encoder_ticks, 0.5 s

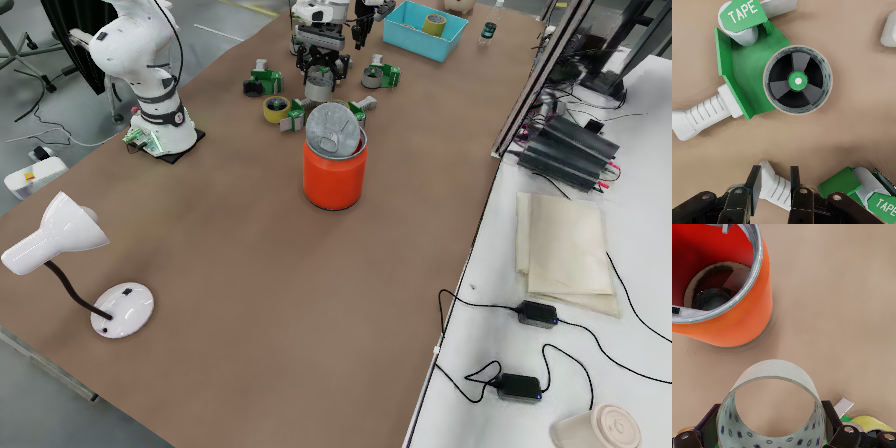R joints 7 -4 25 -129 -11 117 114, 422 -309 238, 1 -26 -96, -97 -25 6, 81. L joints 14 10 -59 -137 13 142 -50, 348 172 127, 0 -2 -100, -8 -100 2, 29. Camera 850 -1141 863, -22 54 -81, 89 45 6
2133,1998,2334,582,1918,3377,3341,81,2208,2167,1376,490,2201,3658,1482,29

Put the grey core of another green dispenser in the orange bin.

2108,2090,2309,716,1839,3313,3394,58,2294,2108,1385,458,2139,3663,1633,28
